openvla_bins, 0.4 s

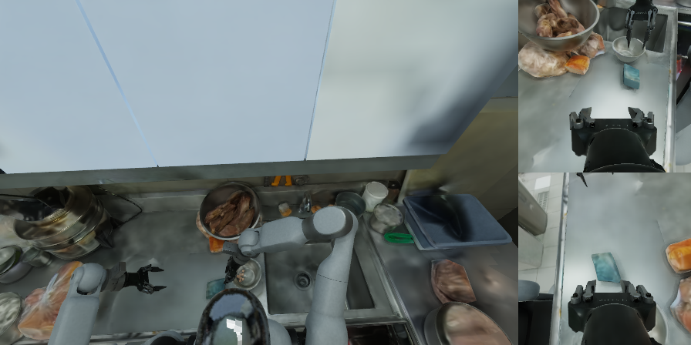R -156 484 1044, -42 72 56, 2 -61 79, 49. L -429 478 1019, 61 32 72, 42 65 -64, 77. Camera 1569, -1 -68 -73

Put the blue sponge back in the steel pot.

117 130 124 130 117 119 126 113 124 124 130 123 121 196
